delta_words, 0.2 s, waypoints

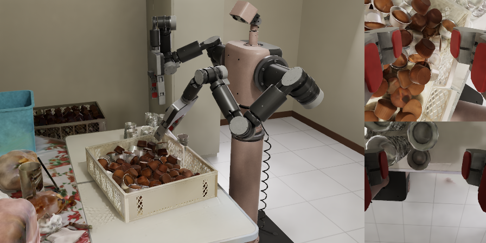R -134 669 2178, 2 100 0, -35 1 94, 106. L -83 700 1772, -37 76 53, 64 -21 74, 74. Camera 886, 0 34 94, 100 0 0

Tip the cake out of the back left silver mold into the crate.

R right 0 tipaway 0 L left 4 near 13 ccw 1 close 2
